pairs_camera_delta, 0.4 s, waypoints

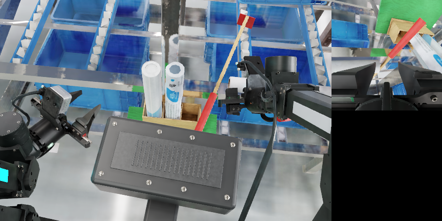R 177 -24 839, -30 -2 95, -95 5 -30, 45. L -180 -20 755, 60 -59 54, -79 -55 26, 55. Camera 767, 0 -42 -91

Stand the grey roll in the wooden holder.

R: position x=+13 y=-12 z=-14 rotation rx=+0.3 ry=+8.0 rz=-23.1 grip=+12 | L: position x=+0 y=+0 z=+0 grip=+1
